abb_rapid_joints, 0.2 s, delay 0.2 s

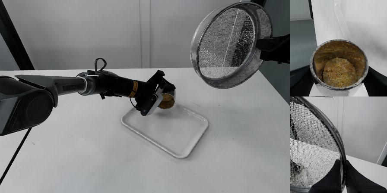R joints -24 94 -59 -80 -47 62, 458 -330 277, 90 37 -23, 38 -93 0, 6. L joints -25 143 -108 96 -39 23, 499 -88 68, 32 -82 -48, -8 48 -88, 74. Camera -1 -31 488, 76 2 -65, 1 -100 -2
T_ROB_R: MoveAbsJ [-23.8,94.2,-59.4,-79.9,-47.2,62.4], vmax, fine, tool0;
T_ROB_R: g_MoveTo 5.7;
T_ROB_L: MoveAbsJ [-24.8,143.2,-107.7,95.7,-38.5,23.0], vmax, fine, tool0;
T_ROB_L: g_MoveTo 74.2;

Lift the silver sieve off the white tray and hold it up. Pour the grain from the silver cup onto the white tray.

T_ROB_R: g_MoveTo 0.0;
T_ROB_L: MoveAbsJ [-26.6,141.6,-104.3,93.7,-35.2,43.9], vmax, fine, tool0;
T_ROB_L: g_MoveTo 54.8;
